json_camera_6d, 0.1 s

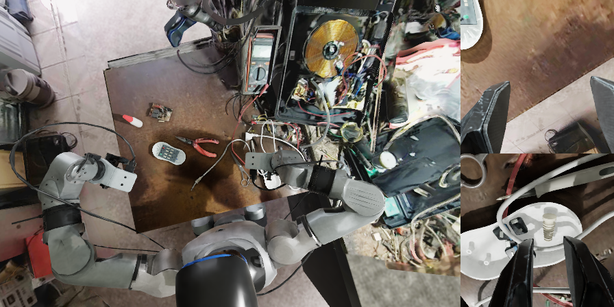R 126 35 666, -9 8 99, 8 -99 9, 19. L -313 57 598, 15 16 98, -37 93 -9, 54. Camera 705, 1 -8 -100
{"right": {"position": [0.126, 0.035, 0.666], "rotation": [-0.993, -0.086, -0.079, 0.079, -0.993, 0.090], "gripper": 0.019}, "left": {"position": [-0.313, 0.057, 0.598], "rotation": [0.919, 0.344, -0.195, -0.366, 0.926, -0.094], "gripper": 0.054}}

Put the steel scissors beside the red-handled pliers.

{"right": {"position": [0.125, 0.033, 0.649], "rotation": [-0.994, -0.070, -0.079, 0.063, -0.994, 0.087], "gripper": 0.019}, "left": {"position": [-0.313, 0.057, 0.598], "rotation": [0.919, 0.343, -0.194, -0.366, 0.926, -0.092], "gripper": 0.054}}
